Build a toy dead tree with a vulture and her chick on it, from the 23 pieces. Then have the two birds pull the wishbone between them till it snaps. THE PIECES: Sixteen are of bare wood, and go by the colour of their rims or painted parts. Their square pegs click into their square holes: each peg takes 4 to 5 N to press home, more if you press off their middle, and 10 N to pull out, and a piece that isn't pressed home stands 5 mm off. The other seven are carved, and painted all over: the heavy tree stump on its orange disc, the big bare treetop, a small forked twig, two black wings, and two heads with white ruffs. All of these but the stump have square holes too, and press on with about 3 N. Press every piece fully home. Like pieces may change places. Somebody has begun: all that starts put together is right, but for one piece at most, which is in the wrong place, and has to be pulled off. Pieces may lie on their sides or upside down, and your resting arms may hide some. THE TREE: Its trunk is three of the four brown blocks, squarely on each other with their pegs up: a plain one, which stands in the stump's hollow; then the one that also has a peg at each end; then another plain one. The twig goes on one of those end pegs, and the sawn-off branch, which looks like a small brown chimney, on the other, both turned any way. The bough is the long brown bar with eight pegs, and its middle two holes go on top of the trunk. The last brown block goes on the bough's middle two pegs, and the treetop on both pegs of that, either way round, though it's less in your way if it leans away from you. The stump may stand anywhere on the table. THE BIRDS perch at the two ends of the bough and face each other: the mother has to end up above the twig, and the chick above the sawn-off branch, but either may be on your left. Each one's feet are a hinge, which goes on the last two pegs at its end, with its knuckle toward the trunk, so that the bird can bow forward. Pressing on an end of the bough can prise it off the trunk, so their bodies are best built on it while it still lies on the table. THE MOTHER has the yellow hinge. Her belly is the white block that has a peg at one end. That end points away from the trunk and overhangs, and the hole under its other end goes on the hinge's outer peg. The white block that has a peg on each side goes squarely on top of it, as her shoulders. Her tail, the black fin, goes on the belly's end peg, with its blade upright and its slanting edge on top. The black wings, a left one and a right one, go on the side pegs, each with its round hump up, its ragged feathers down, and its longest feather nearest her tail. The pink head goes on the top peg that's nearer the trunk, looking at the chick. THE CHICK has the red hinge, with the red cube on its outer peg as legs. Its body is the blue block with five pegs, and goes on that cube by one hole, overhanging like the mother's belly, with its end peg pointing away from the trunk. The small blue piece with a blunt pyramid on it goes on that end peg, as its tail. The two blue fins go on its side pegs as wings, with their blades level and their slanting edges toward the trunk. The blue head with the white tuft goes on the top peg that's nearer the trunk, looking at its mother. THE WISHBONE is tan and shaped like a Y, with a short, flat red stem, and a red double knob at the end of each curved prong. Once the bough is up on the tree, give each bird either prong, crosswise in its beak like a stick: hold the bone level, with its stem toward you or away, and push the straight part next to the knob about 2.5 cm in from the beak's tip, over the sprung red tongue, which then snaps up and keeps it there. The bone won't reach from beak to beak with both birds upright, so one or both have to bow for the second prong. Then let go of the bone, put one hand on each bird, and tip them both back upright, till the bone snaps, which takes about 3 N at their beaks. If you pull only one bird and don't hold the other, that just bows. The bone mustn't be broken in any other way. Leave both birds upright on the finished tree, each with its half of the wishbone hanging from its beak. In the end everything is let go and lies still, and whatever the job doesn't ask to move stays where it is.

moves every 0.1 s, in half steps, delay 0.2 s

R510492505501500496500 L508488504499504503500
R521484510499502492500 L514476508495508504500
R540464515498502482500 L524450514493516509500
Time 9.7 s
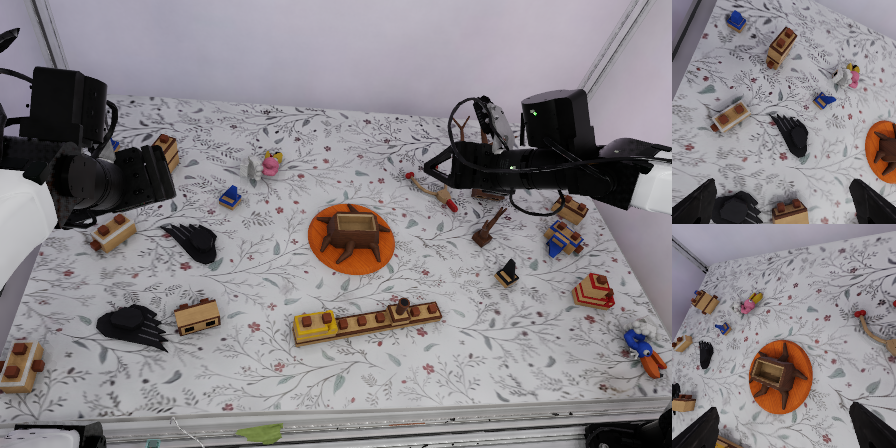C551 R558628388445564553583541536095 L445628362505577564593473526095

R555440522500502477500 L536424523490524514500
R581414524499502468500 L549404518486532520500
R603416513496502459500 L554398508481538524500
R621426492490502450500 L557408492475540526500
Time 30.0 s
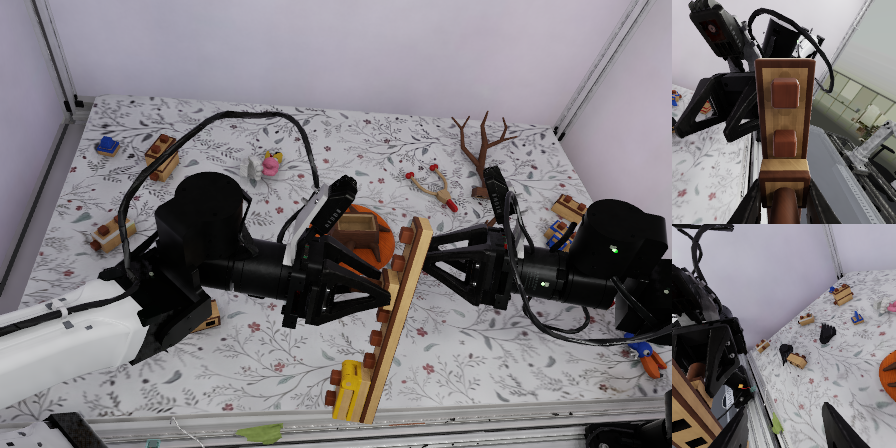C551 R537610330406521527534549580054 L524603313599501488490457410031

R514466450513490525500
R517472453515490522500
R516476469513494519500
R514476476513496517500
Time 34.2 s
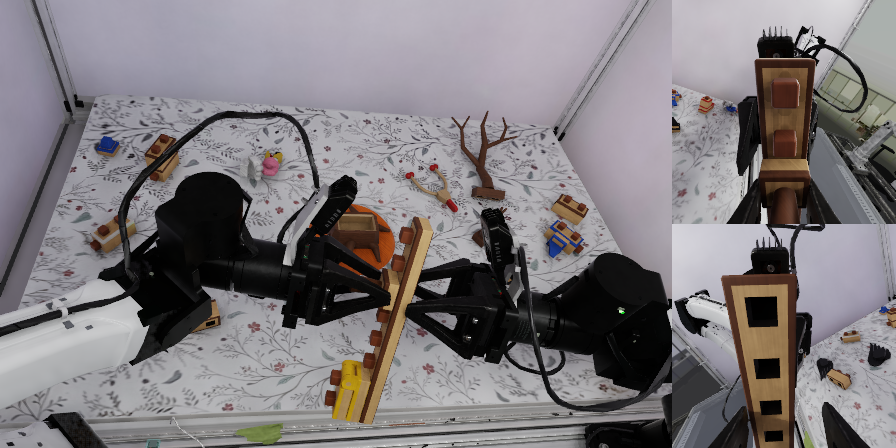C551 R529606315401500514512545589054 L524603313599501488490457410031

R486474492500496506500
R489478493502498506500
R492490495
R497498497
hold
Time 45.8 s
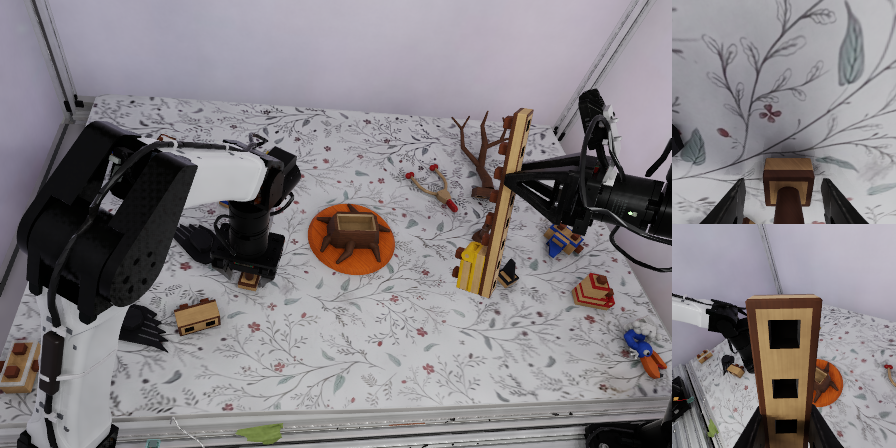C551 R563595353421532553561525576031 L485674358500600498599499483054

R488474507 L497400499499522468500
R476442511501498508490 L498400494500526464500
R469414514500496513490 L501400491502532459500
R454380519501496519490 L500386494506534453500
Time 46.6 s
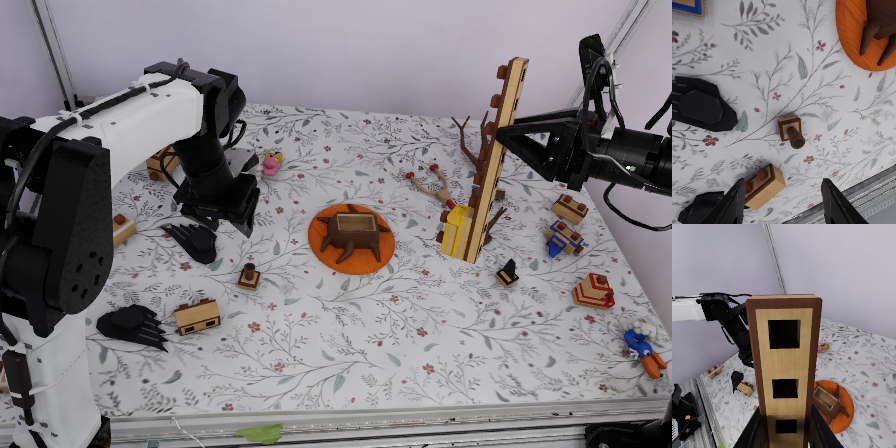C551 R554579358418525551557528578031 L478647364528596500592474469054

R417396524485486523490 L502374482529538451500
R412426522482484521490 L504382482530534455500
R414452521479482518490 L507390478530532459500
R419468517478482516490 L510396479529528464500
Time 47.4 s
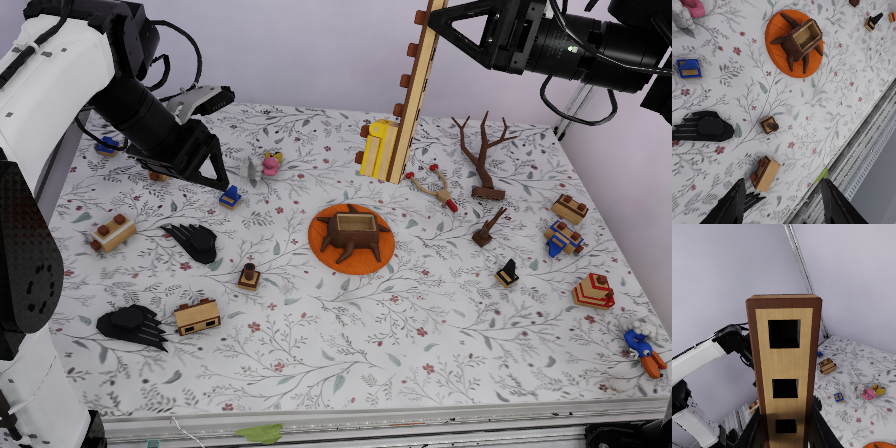C551 R527558368408513538539545581031 L472622363556582509571458444054

R419500512479482518490 L506396476537522467500
R423500511480482520490 L507400474538522469500
R424502509482480521490 L509398471538520469500
R428506507482480521490 L510398469538520471500
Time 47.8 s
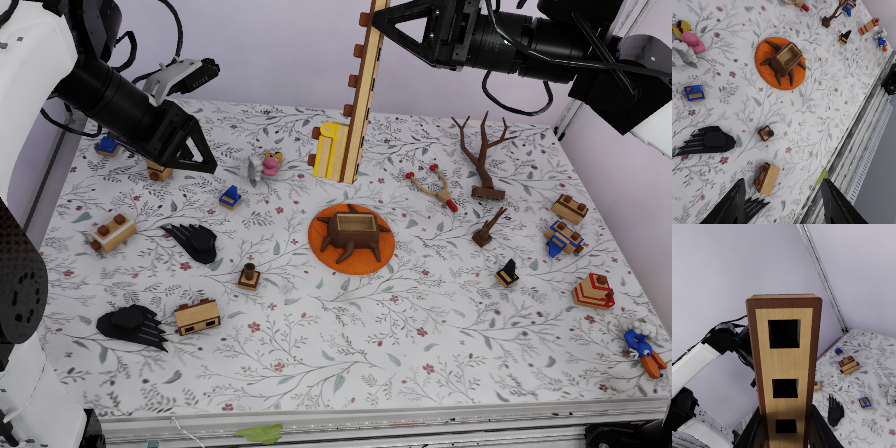C551 R513563372405512529531555578031 L469612362565575516563459435054

R429508505485480523490 L510400469538518471500
R430510502486480524490 L511402466538518471500
R430512500488478526490 L513404465538518471500
R432510499489478528490 L514408463537516474500
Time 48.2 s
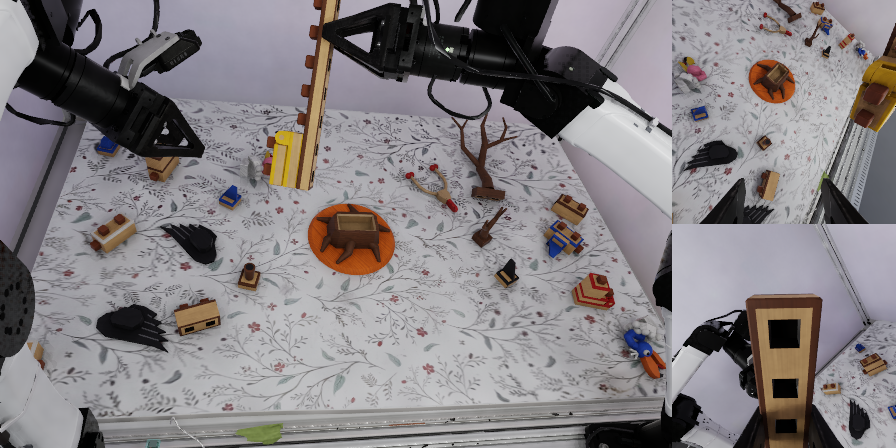C551 R501570375402509520521563575031 L467602359572566522557463426054

R435510496493476532490 L525428463525514476500
R437514491494474536490 L537448461513512478500
R449504489498476535490 L540464464506512481500
R461488480505476543490 L535474472502510482500
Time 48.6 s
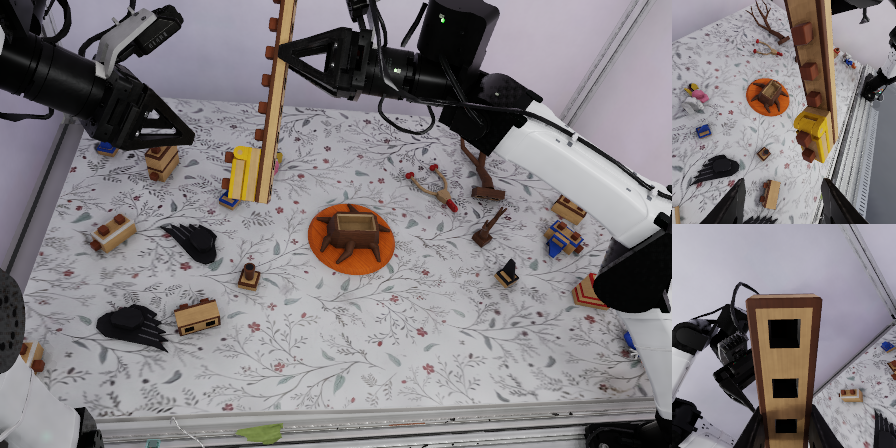C551 R489580377401501510508569572031 L466594356576559526552469420054

R474474475513476548490 L530478478501508485500
R492460467521476556490 L524480483501508485500
R503458463526478559490 L524478483502506487500
R516464458528480558490 L522478484502506487500
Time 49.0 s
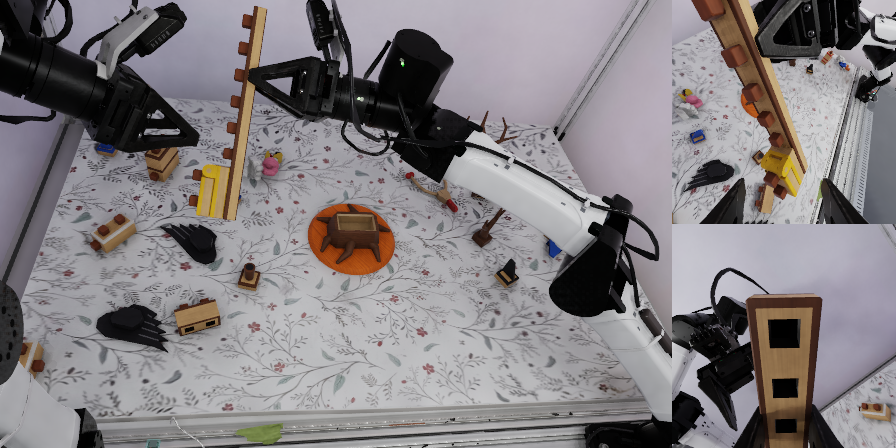C551 R481587376401486499490569572031 L468593354578557526550469419054

R529466451530482557490 L522480485502506487500
R542468451530484553490 L520480486502506489500
R549478452529488549490 L515484488503504490500
R548488461521492539490 L508490493502502493500
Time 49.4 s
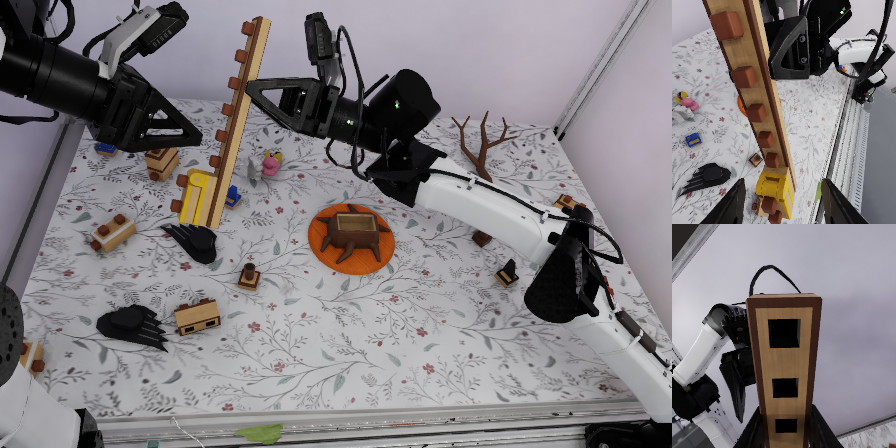C551 R481587370408464486467553578031 L470592353580555525548467418054

R544492469516496532490 L503496497
R533488479508498521490 L508506505
R525472487504500516490 L514514510
R520456491502500512490 L519518512
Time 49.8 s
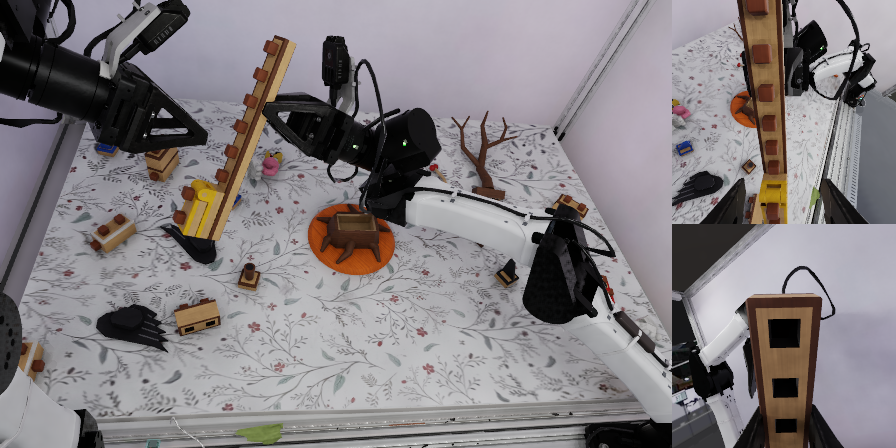C551 R486590365416452477456538581031 L471590351582552524545466417054

R515452494499500509490 L513510512
R512456498498500507490 L508506516505498502500
R508458499 L506506517506496504500
R508460499 L511510517506498504500
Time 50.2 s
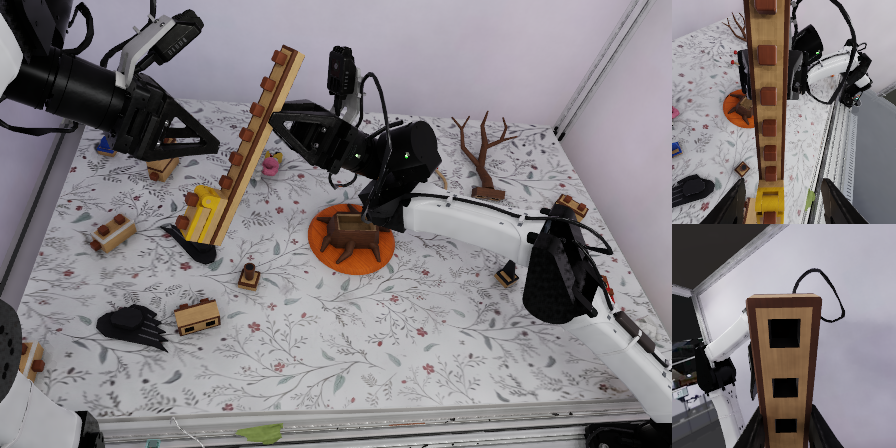C551 R488590364418449475454534582031 L474592351583551521544464418054

R508460499 L513512517506498504500
R508460499 L509510518506496504500
R506464500 L502508518506496504500
R503474503 L498506518506496504500
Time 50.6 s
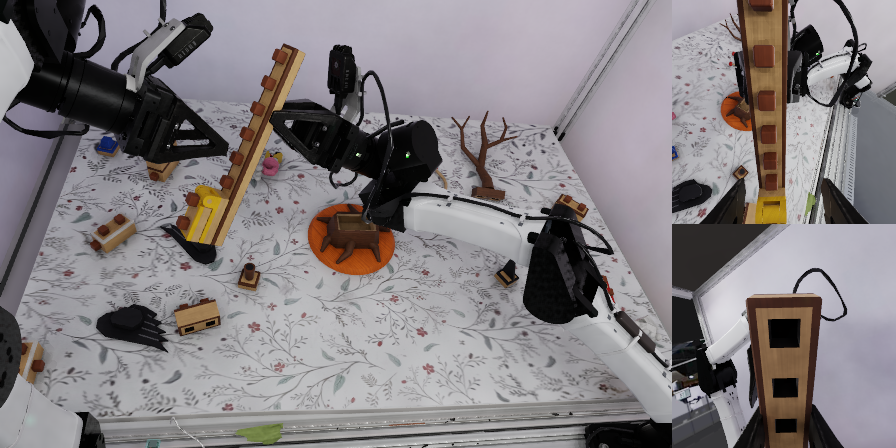C551 R488589364418449475453535581031 L477593352584551521543463417054

R499492504 L495504517507496506500
R496508508 L495504515505496507500
R494516507496502495490 L496504512505496507500
R493516505 L493504511505496507500
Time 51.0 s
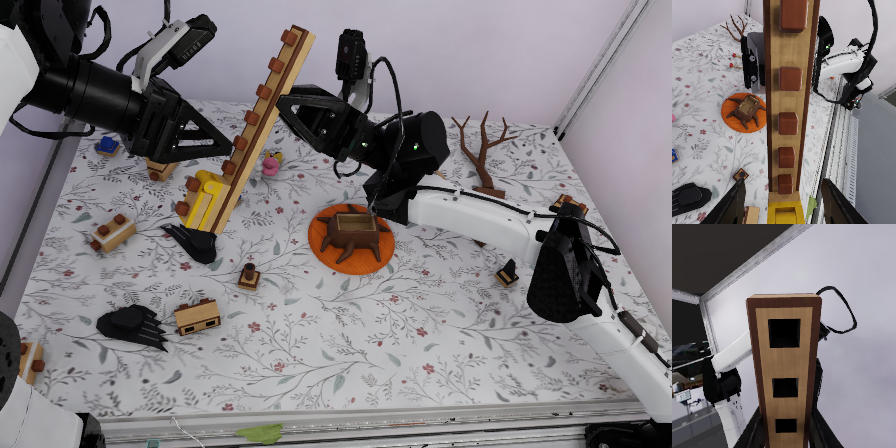C551 R489583363420446475453532582031 L478593352584550521543464417054

R495516504 L493506511505496507500
R495516504 L493506509502498506500
R497512503 L496506506
R498508501 L497504503
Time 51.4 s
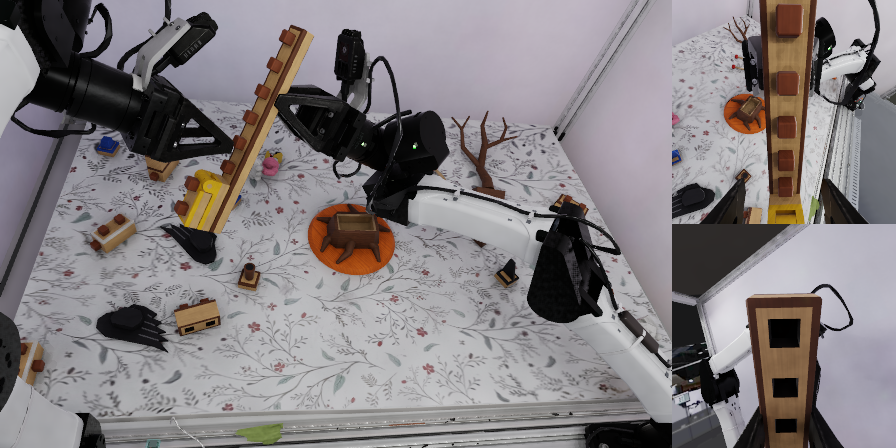C551 R489584364419447476453534582031 L478593353583551523544465417054

R500506500 L497502503
R500504500
hold
R503494497
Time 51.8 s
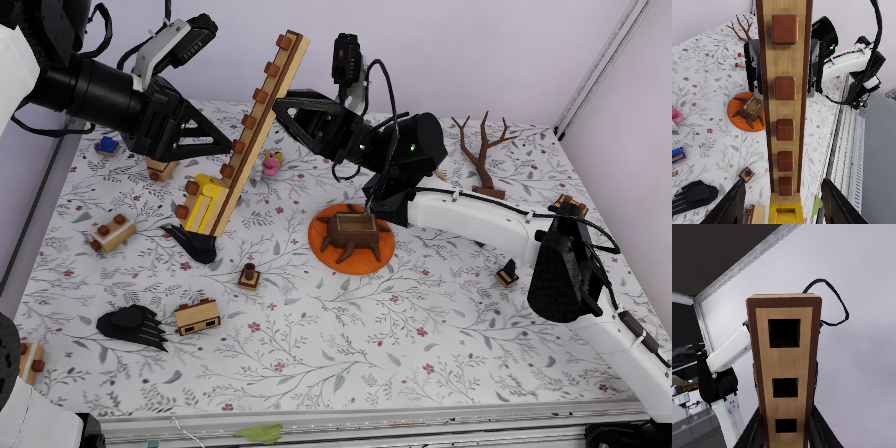C551 R488586364418448477454536581031 L477594354582552524545466417054

R503494497
R503494497
R503494497
R501496497
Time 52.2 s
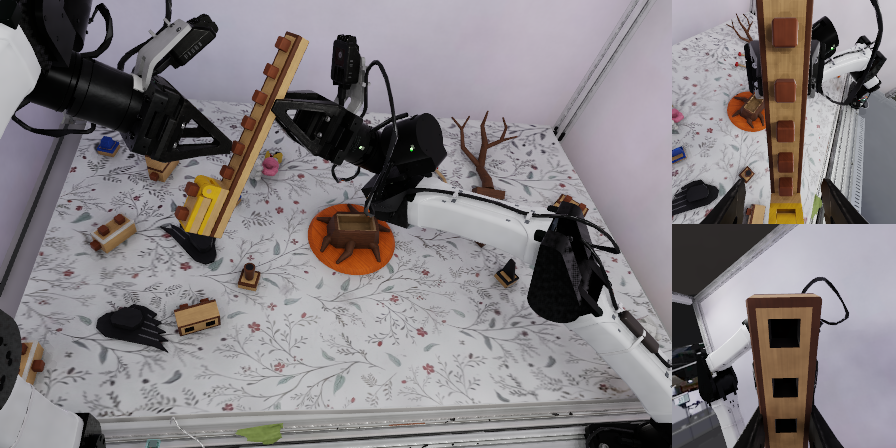C551 R488586364418448477454536581031 L477594354582552523545466418054

hold
hold
hold
hold
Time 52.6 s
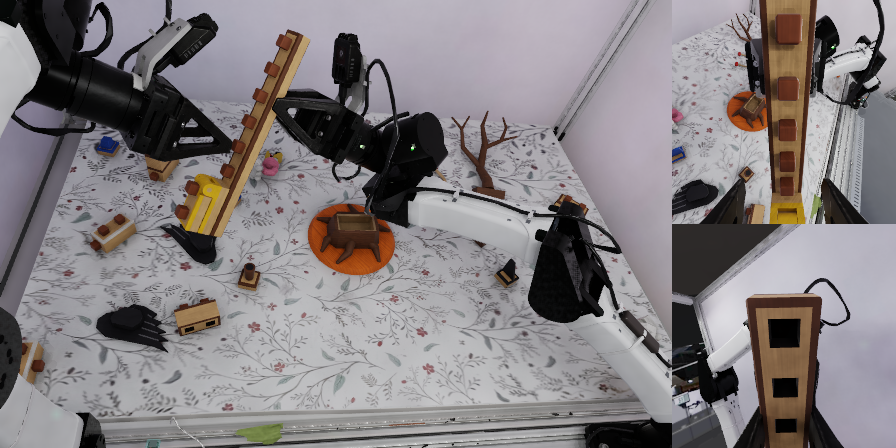C551 R488585364418448477454535581031 L477594354582552523545466418054

L513508502
L524514502502498499500
L523516504
L525518504
L520510508
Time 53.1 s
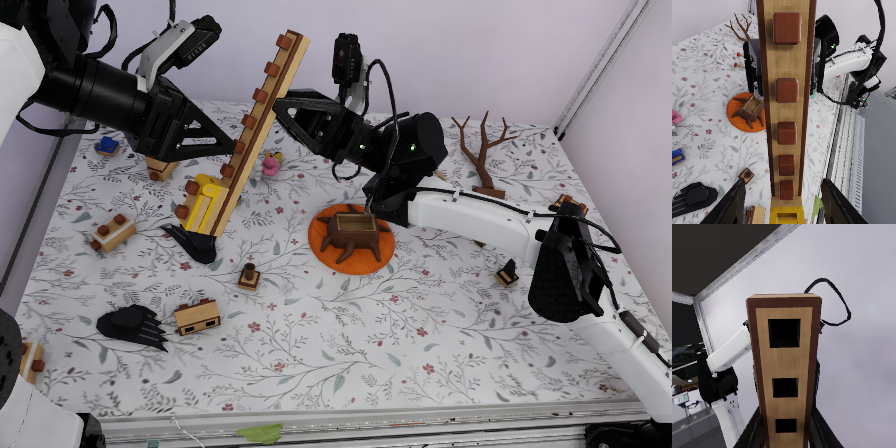C551 R488585364418448477454535582031 L479595354582552522544466417054

L519512510
L518512508
L514512508
L513512506
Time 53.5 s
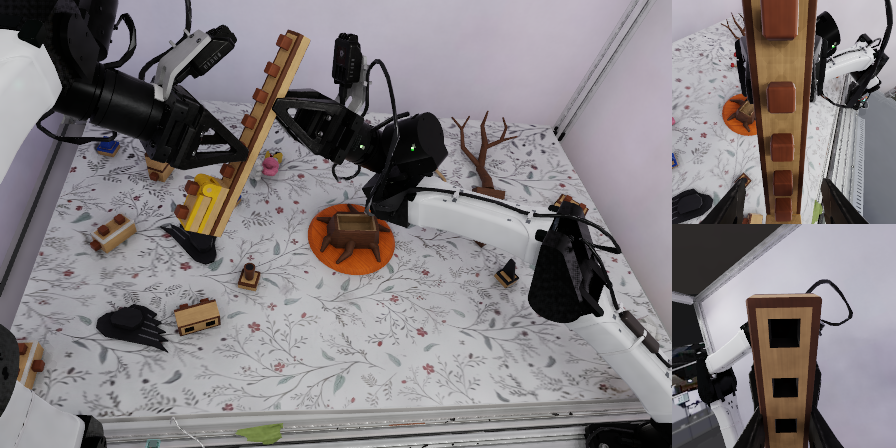C551 R488585364418447476454535582031 L482597354583552522544466417054

L515512505
L515510505
R501504502 L510508503
R498504501 L505504502
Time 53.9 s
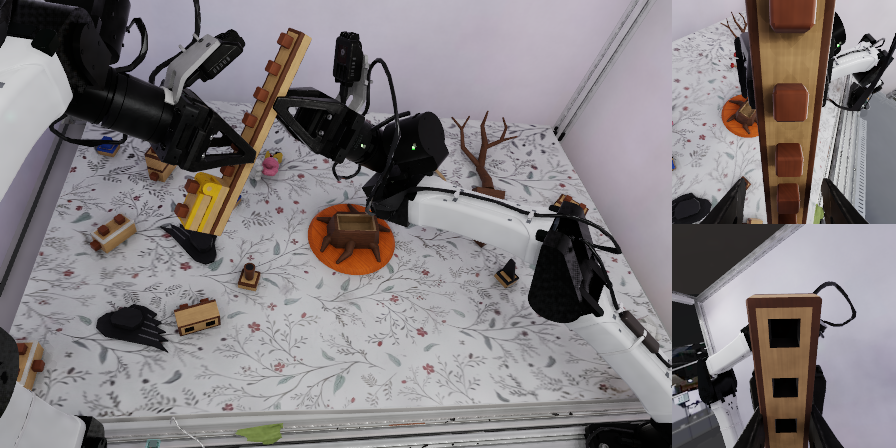C551 R489585364419447476454534582031 L484598355583552522544466417054

R498506501 L503504501
R499506503 L502504499
R498504501 L502504499
R498506501
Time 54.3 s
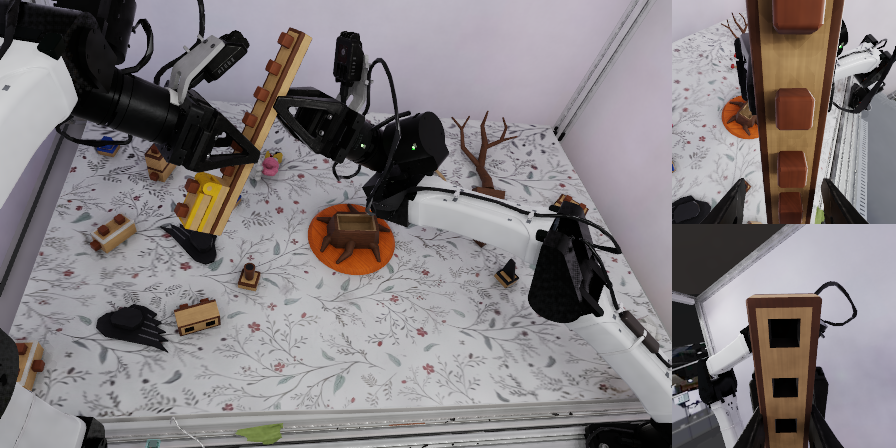C551 R489585363419447476454534582031 L485599356582552523545466417054

R499506503
R498504501
R499504503
R498504501
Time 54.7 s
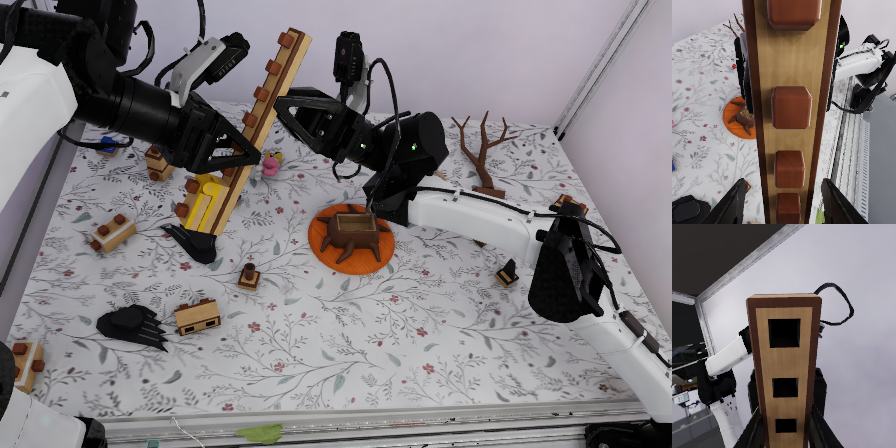C551 R489585363419447476454534582031 L485599356582552524546467418054

R498504501
R498504501
R498504501
R499504503 L499502498500502500465
R498504501 L499502498500502500465
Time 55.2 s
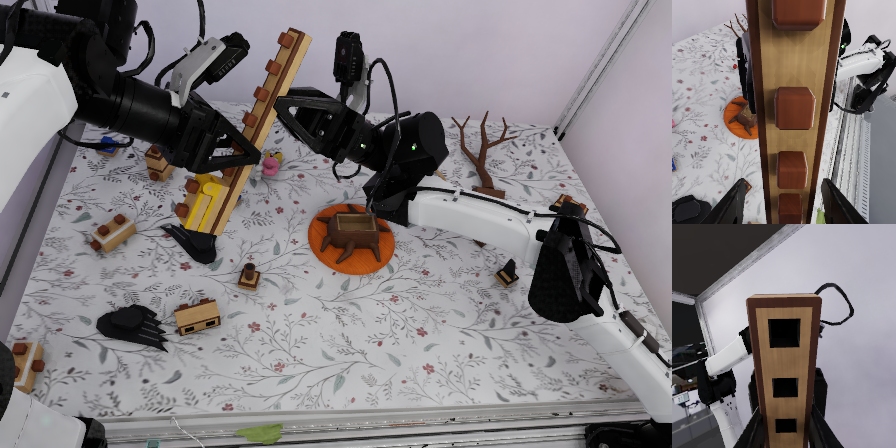C551 R489585363419447476454534582031 L485599356582552525546467418054

R499504503 L499502498500502500478
L498502501500500500488
L498502501500500500488
L498502501500500500488
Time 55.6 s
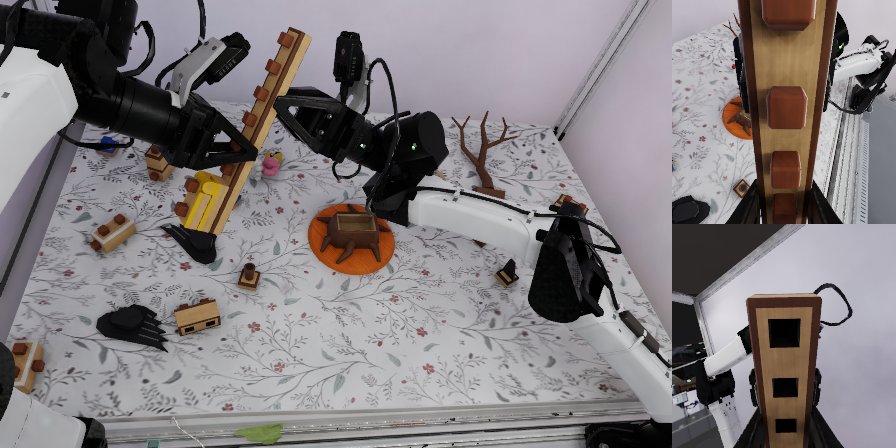C551 R489585364418447477454534582031 L485599356582552524545466418031

hold
hold
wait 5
R501502497500498500523
R502502499500498500523
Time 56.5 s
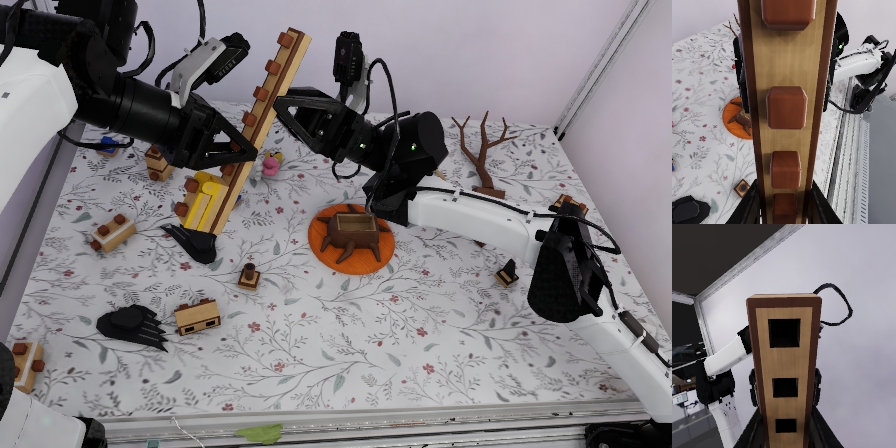C551 R489585364419447477454534582031 L485599356582552524545466418031

R502502499500498500519
R499510503 L500496500
R505520513 L501494502
R514528520499504496500 L501494502
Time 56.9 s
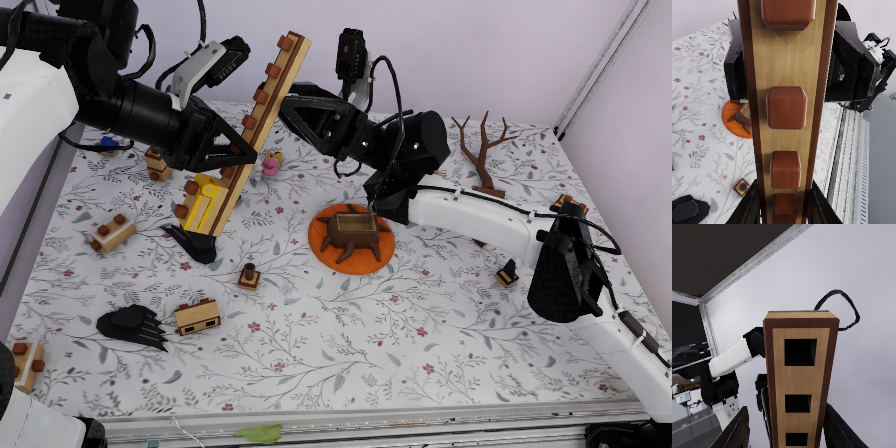C551 R489583363420446475453533582053 L485600355582552524545466417031

R534534534496506495500 L501494502
R548538549495510493500 L501494502
R566496563496518495500 L501494502
R578440567502524499500 L501494502
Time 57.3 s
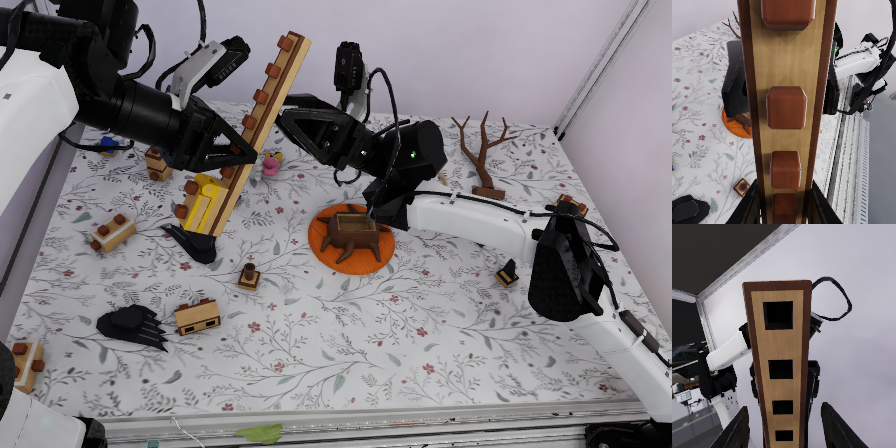C551 R490591365418449477454537581053 L485600355582552524545466417031

R575410560505526502500 L501494502
R571404559504530501500 L501496502
R561428567500536494500 L500496500
R547460570495536487500
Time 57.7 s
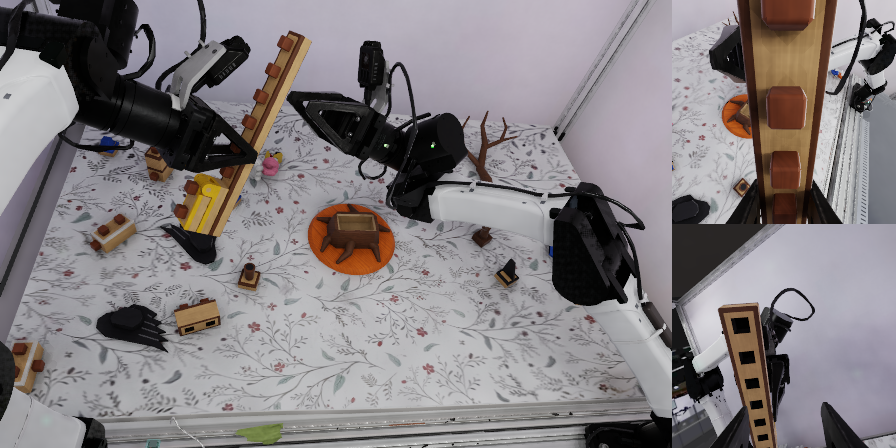C551 R499590375414452485463541583053 L485600355582552524545466417031

R549476582491538482500 L508506504499502503490
R555480586491542480500 L514514508496504508490
R551482575491538482500 L514518508496504508490
R563476573493540481500 L527536509493506515490
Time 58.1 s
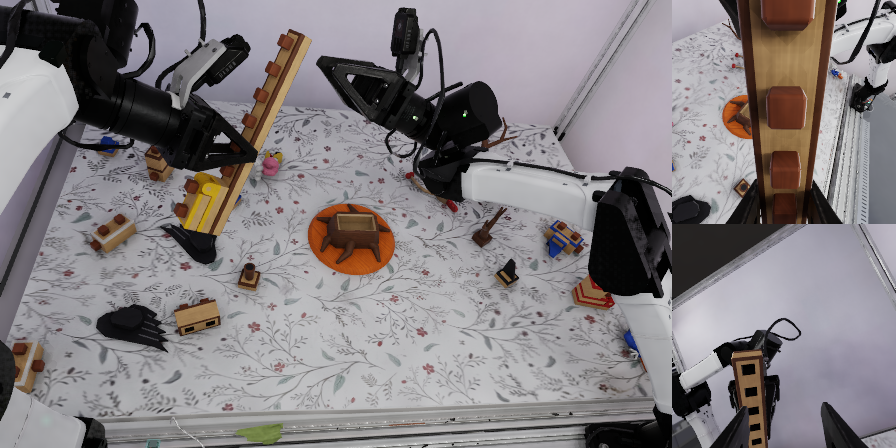C551 R506583384411455497476543587053 L485599356582552524545466417031

R568476569495540481500 L534548511492508520490
R560486559495536481500 L534544511492508520490
R566488557495536481500 L537556514492508524490
R571496553494536479500 L539564513493510528490
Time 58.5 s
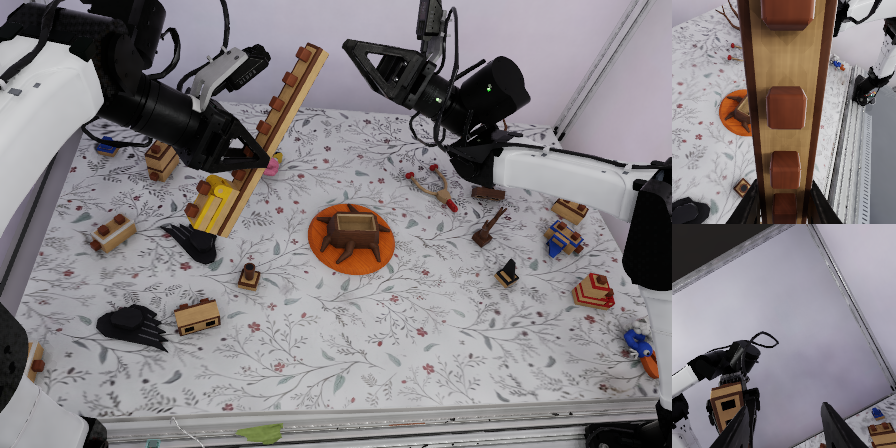C551 R514581393408463512493548588053 L490604358580557518544466417031

R569504549494534477500 L542564510494510530490
R574504545494534477500 L548572508495512532490
R577502542496534478500 L544574505496512536490
R570506534496530478500 L540568505497512533490
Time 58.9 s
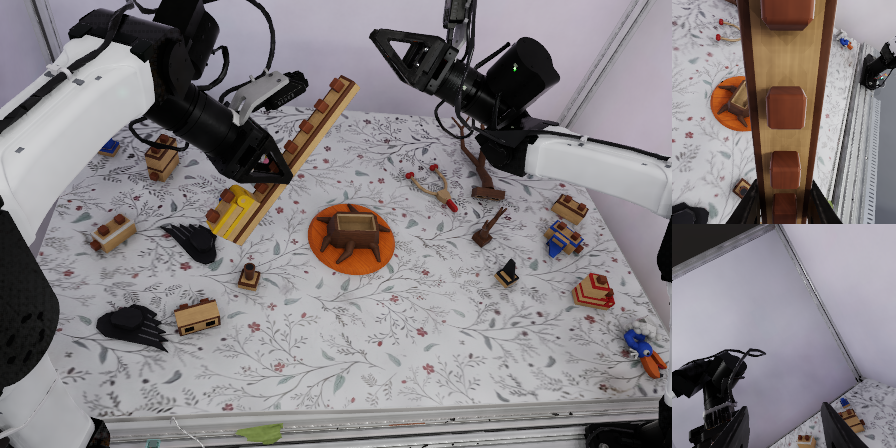C551 R522580401408472526508551586053 L497613360573567510542467415031

R561508527497526480500 L541570502498512535490
R555510522498524482500 L540572498498514535490
R547514517498520484500 L535566498500512534490
R536512512500516487500 L538570493500514534490
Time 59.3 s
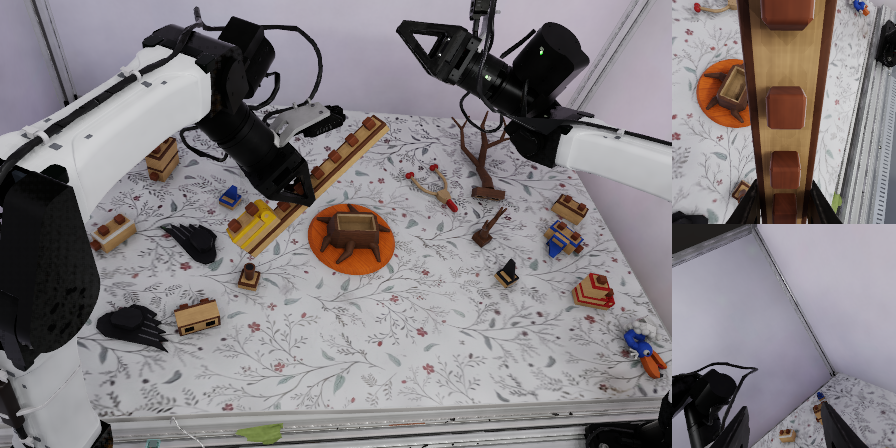C551 R530579405409480537522552583053 L505623360563578503540471413031

R528506507503512490500 L537574491503516537490
R522504503504510492500 L531564491503514533490
R520502501502508495500 L533568486504516535490
R519496499503508497500 L532570484505516537490
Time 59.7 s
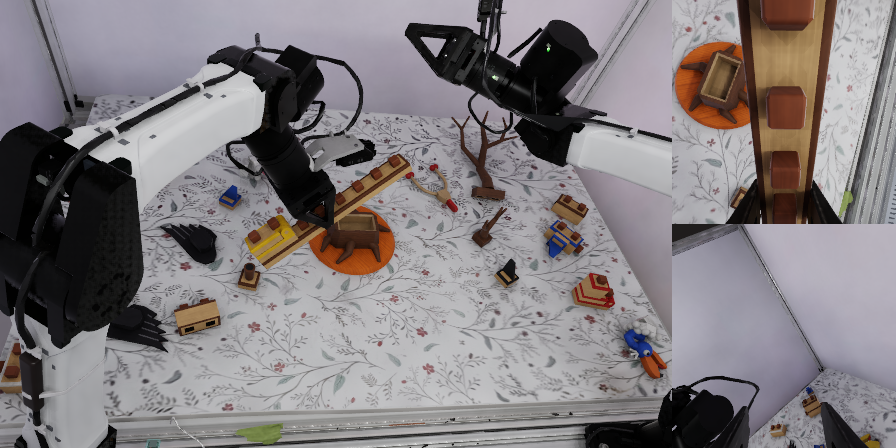C551 R533581407410484541528552581053 L513634359551586497536476410031

R521492499505508496500 L527562486506516534490
R517492500505506496500 L529568481507518536490
R513490502504504499500 L526570478509518537490
R507496502 L519560482510516533490
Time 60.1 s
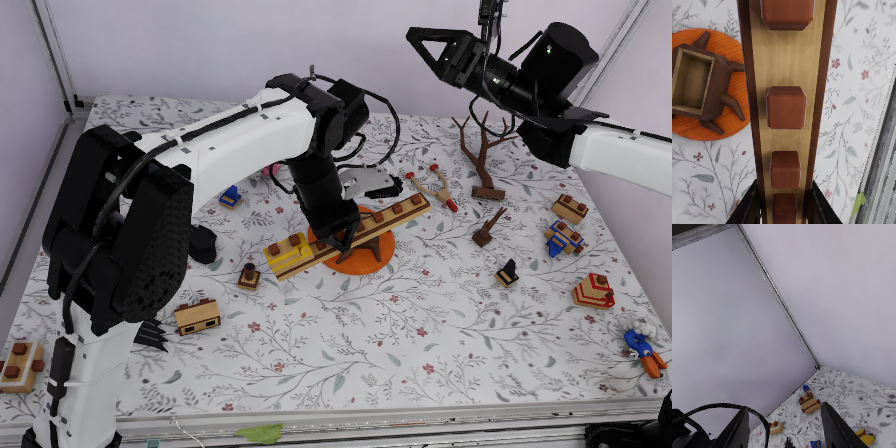C551 R534582407411486543530551580053 L521644356537593494531481407031

R501508502 L522564479510518534490
R496512501 L524566478510520534490
R496508499 L519556482512518532490
R496504499 L516562475512520532490
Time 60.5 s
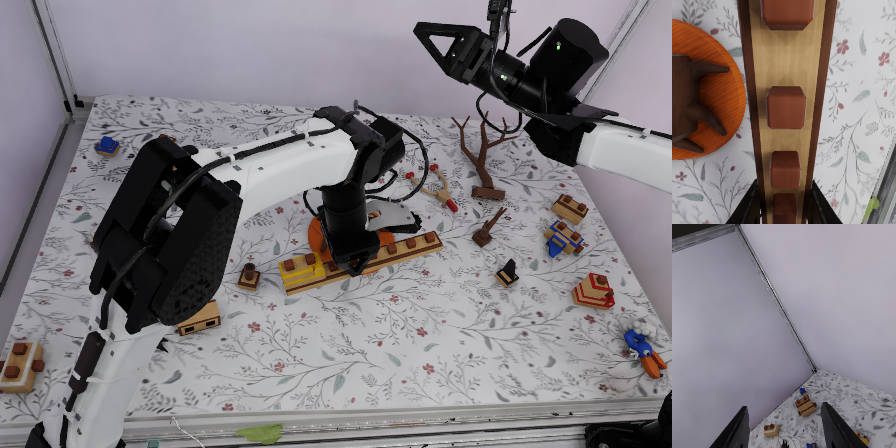C551 R536580407411485544532550581053 L526654352523597494524488404031

R496502501 L512560474512520532490
R496502499 L507548485512516527490
R496502499 L503546490511514524490
R498502501 L496542495509510520490
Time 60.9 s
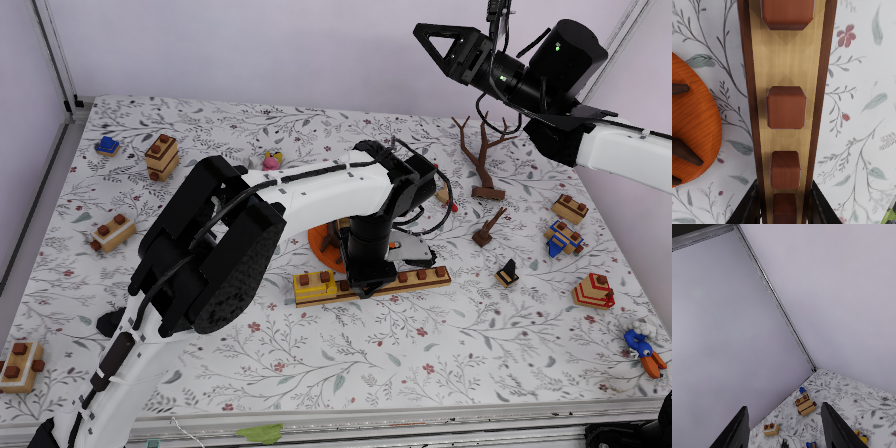C551 R536580407411486544532550581053 L532663348511599496516494401031

R498502501 L491534499509508514490
R498502501 L490532502508506510490
R497502499 L492530501507506508490
L487534498505504509490
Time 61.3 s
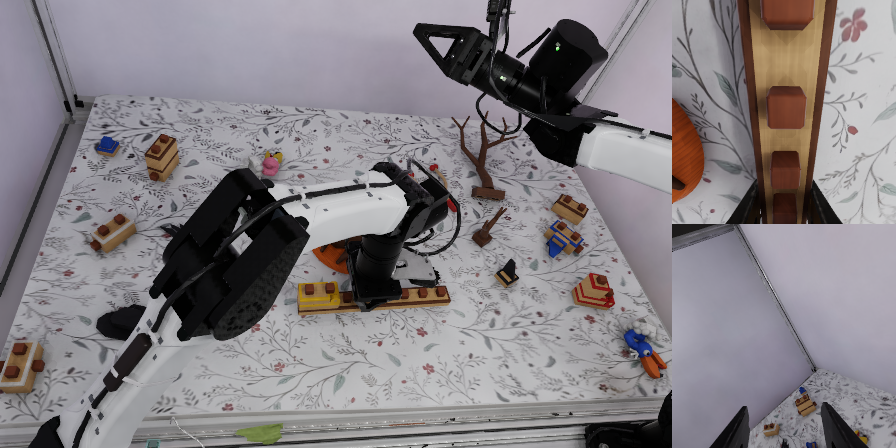C551 R536580407411486544532550581053 L533669347504600498512497401031

L485534495503504509490
L485536493502504510490
L485536493502504510490
L485534493502504510490
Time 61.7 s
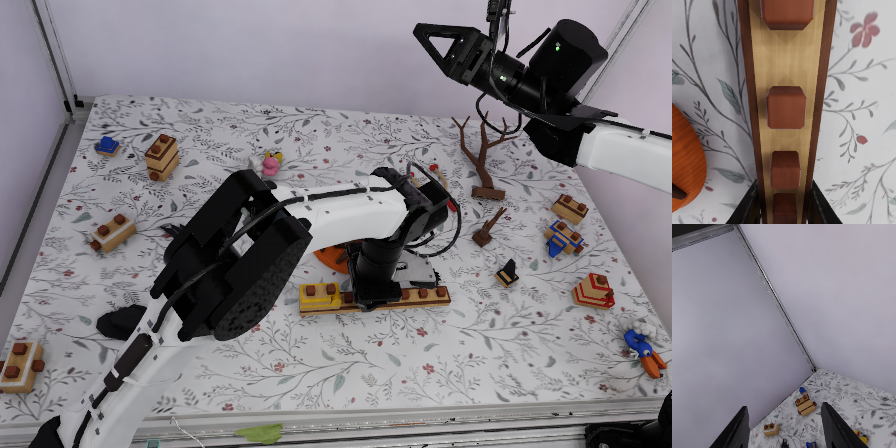C551 R536580407411486544532550581053 L534671348505600500512499401031

L485534493502504510490
L485528493502504510490
L483524494502504510490
L482520492502504510490
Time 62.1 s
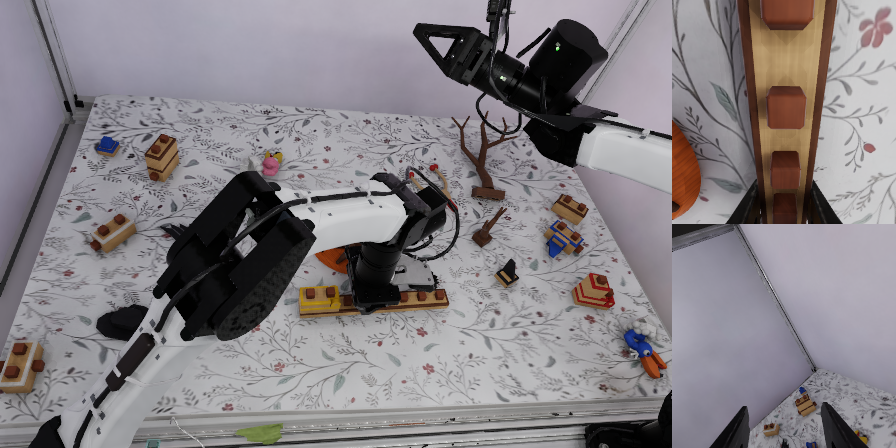C551 R536580407411486544532550581053 L534673348504600500512499401031

L481518490500504511490
L481518490500504511490
L481518490500504511490
L483516489499504509490
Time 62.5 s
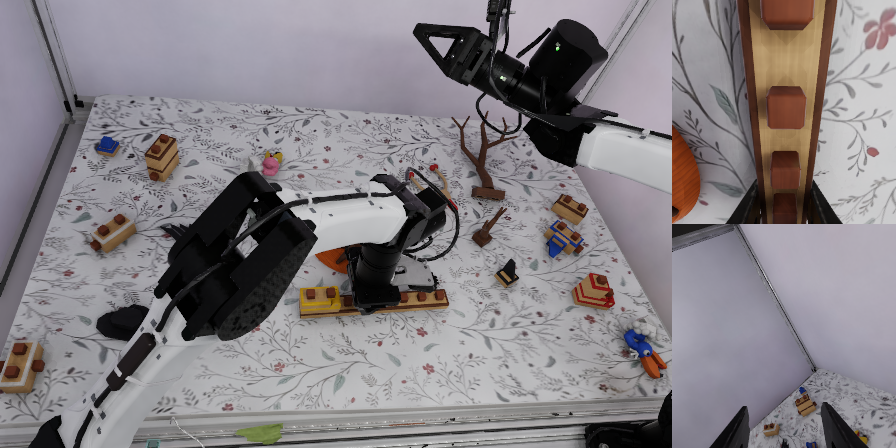C551 R536580407411486544532550581053 L534674348504600500512500401031

L487512494500504506490
L493504498
L496502499
L496502501
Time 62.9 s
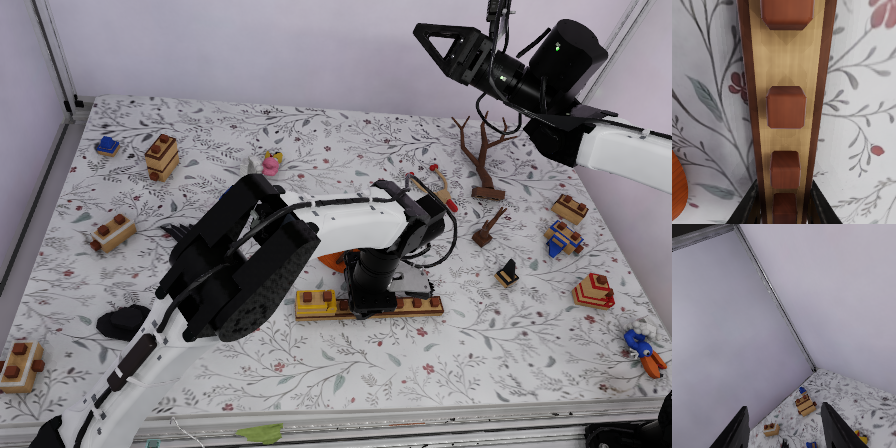C551 R536580407411486544532550581053 L532676347501600500510500401031

L496500501
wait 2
L497502499500500500524
L497500499500500500524
L499500498500500500519
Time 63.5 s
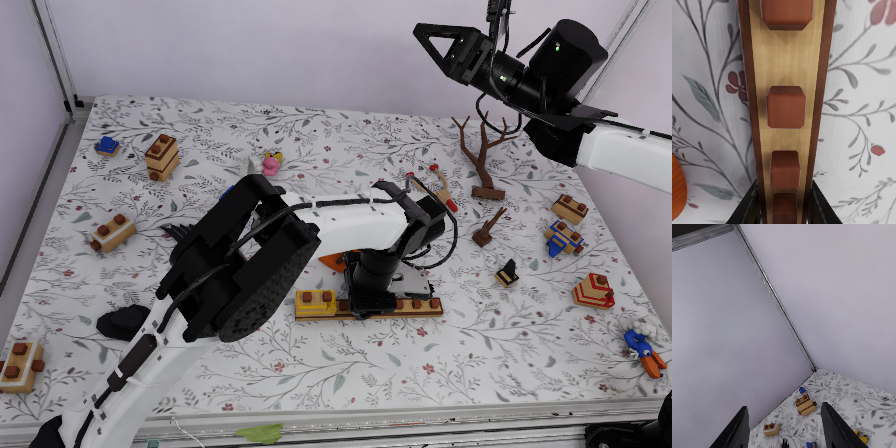C551 R536580407411486544532550581053 L532676347500600500510500400033

hold
L502482499
L502468499
L491440505497492499500
L484414514497484499500
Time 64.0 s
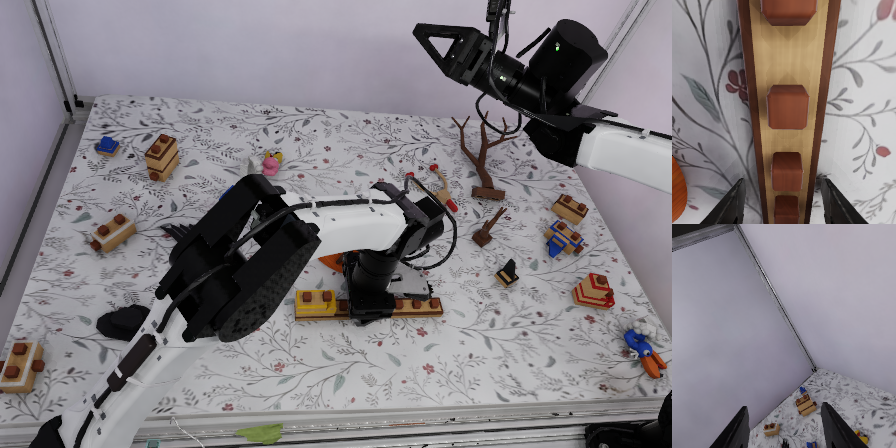C551 R536581407411486544532550581053 L532677347500600501509501400054

L470394528499470496500
L454386536498454494500
L437388536496444495500
L434390530496440495500
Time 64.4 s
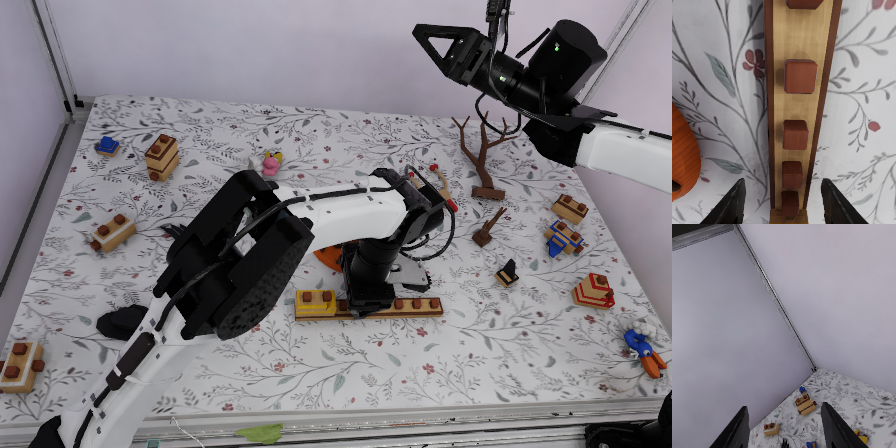C551 R536581407411486544532550581053 L529671348498600499514499401054

L436398523496440495500
L438404516496440495500
L438412512496440495500
L438414512496438495500
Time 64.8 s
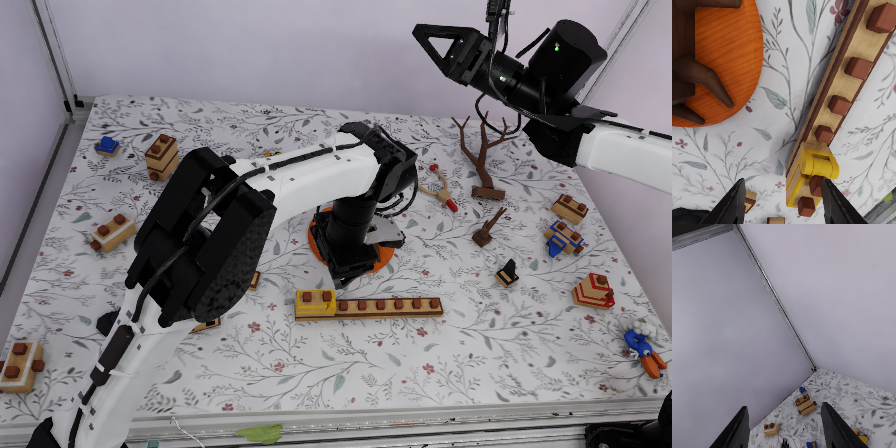C551 R536581407411486544532550581053 L518660354497600496539498408054

L438422512496438495500
L438426510496438495500
L436436506496438495500
L437442504496438495500
